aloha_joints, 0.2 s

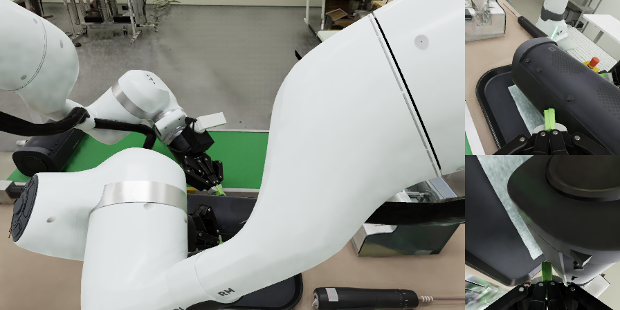R joints 55 18 18 -108 -38 93 23, 294 11 90, 39 -56 -73, 79 -21 58, 0. L joints -12 28 -9 -98 -49 91 113, 423 18 88, -68 -57 -47, -73 57 37, 0. Camera -51 -4 576, 79 -1 -62, 0 -100 1
[-0.212, 0.496, -0.162, -1.713, -0.847, 1.592, 1.980, 0.00, 0.959, 0.309, 0.316, -1.880, -0.657, 1.625, 0.397, 0.00]

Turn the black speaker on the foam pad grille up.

[-0.190, 0.589, -0.190, -1.652, -0.850, 1.519, 2.103, 0.00, 1.001, 0.481, 0.292, -1.689, -0.690, 1.455, 0.408, 0.00]
